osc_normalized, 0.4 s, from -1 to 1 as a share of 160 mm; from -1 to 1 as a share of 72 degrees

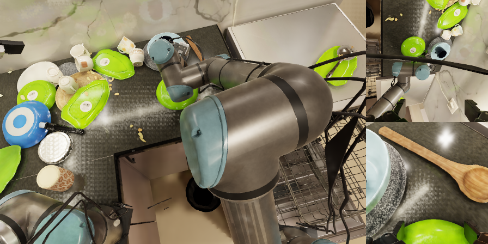R 641 83 15, 39 -18 -91, -41 -91 0, 88. L 320 302 560, 61 -39 -69, 76 55 36, 88. Camera 77 -10 771, 41 10 -91, 11 -99 -6

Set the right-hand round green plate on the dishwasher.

[-0.110, 0.097, -0.003, -0.001, 0.005, 0.104, -0.99, 0.000, 0.000, 0.000, 0.000, 0.000, 0.000, -1.00]
